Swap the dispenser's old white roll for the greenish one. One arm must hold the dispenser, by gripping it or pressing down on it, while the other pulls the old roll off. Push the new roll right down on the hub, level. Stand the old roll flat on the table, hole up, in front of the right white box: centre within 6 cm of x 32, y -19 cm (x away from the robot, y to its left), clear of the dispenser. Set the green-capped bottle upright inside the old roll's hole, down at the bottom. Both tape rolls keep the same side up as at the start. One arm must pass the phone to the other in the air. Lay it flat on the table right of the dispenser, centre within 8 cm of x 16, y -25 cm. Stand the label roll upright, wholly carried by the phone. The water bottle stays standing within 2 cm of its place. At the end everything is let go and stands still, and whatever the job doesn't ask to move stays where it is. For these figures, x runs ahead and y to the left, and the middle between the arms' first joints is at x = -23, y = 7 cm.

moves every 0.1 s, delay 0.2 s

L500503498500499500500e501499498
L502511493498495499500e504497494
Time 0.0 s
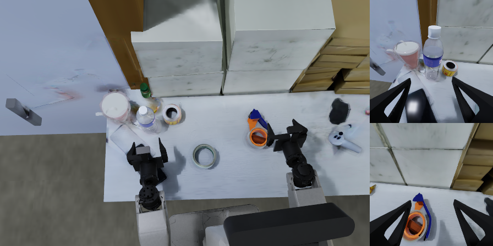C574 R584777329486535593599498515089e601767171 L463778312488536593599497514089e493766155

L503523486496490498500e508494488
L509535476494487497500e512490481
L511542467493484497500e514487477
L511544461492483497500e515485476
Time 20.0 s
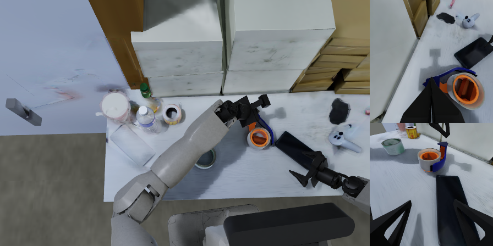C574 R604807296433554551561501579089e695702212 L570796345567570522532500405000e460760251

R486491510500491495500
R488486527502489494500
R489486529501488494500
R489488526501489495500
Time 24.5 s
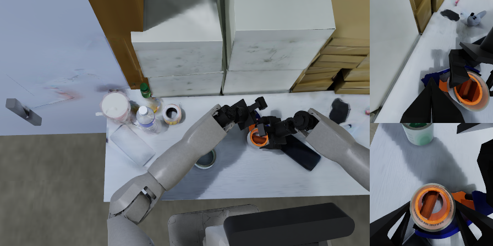C574 R570807321443581491484500599083e669739245 L568800344566570527537500407000e457760250

R500502499500500500488 L499507500
R500503498 L498509500
R500502499 L498508499
L498507500
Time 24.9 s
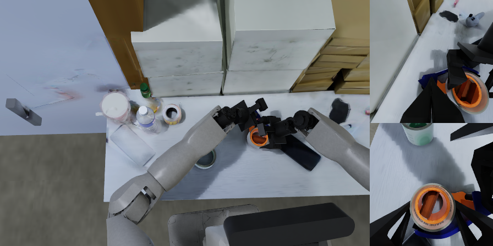C574 R570807321443581491484500599083e669739245 L569801343568569526537499407000e457759250

L497506500
L497506500
L497506500
L497506500
L498506500
L498505500
R500498499 L498505500
R500495499 L498505500
R500487499 L497505500
R500481500 L497505500
R500473500 L497505499
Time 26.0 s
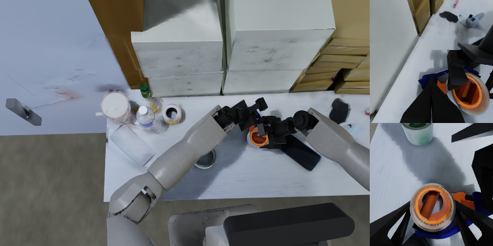C574 R570807321443582492484499599083e669738245 L569801343568569526537499407000e457759250

R501468499 L497505499
R512468501 L497505500
R523473504 L497505500
R531485517 L497505500
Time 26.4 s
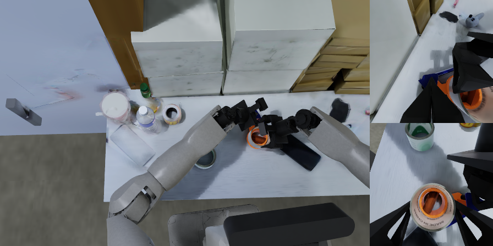C574 R570800321443582491484500599083e672736245 L569801343568569526537499407000e457759250

R533494526 L497505500
R528505543 L496499499e493496503
R521509554 L494494498e491495504
R519516559502503499490 L487485493500503502536
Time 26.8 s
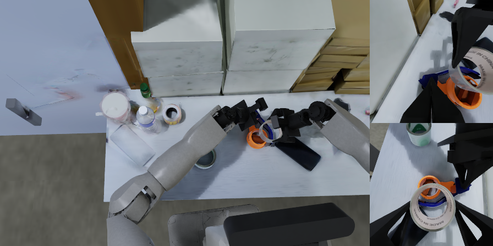C574 R581796326443581489483501598083e674731247 L569801344568569527537500407000e456759250

R517523545 L482477490500505502536
R514525526e480515512 L472481483501510505528
R513527519e484513507 L466484479502514506508
R505522504 L459487474502517507500
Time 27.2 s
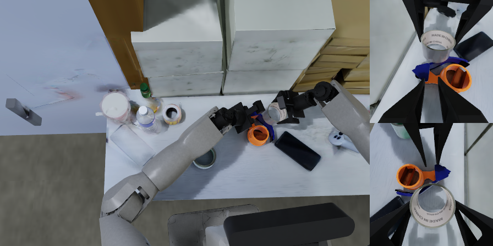C574 R587800346441581491483499599084e667735255 L563799339565572523533500406031e449756251

R499515497 L455488473502518508500
R499509498 L453487470502520509500
R500511498 L452486470503520509500
R500510498499500500514 L449485467503522509500
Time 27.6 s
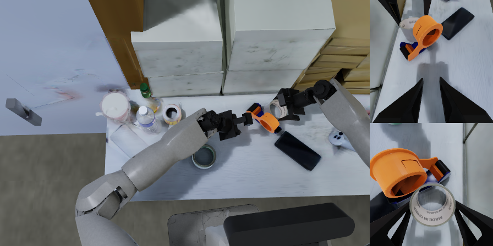C574 R590806349443582492485499599083e664738257 L548798327560580508510503401035e433746252

R501510497499500500508 L447486465502523510500
R505503497499500499506 L446487464502523510500
R507488499 L448486465502523510500
R512474503 L455487468502520509500
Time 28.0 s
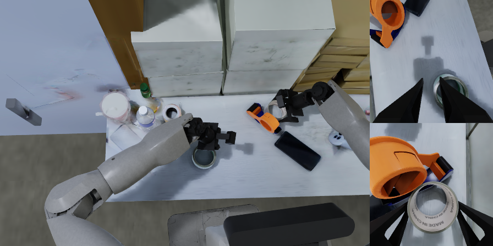C574 R590810348443582491484500599089e663739257 L528797311547588493478504402035e416732251

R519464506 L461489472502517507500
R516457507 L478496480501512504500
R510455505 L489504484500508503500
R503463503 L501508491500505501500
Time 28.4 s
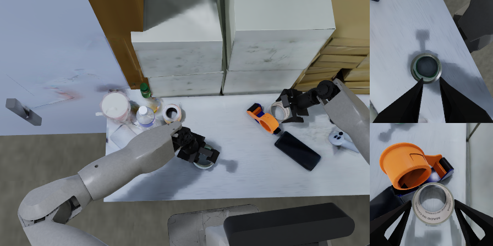C574 R594803348443582490483501599089e666736256 L510795299532593485454501411035e406722247

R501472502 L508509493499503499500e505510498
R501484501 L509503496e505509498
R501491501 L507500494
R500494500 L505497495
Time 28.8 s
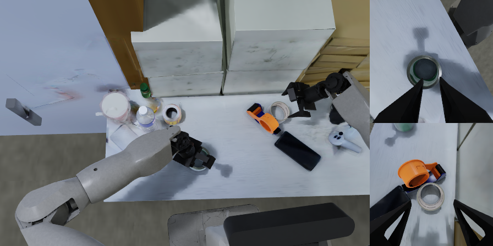C574 R595792349444582491484500599089e670731256 L507799297529594484451500413035e405721245

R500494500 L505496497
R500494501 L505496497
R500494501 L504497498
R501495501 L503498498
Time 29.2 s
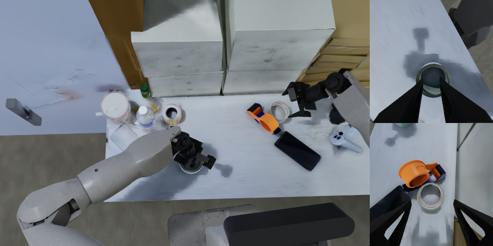C574 R595791349444582491483500599089e670731256 L508799297529594484451500413035e405723245

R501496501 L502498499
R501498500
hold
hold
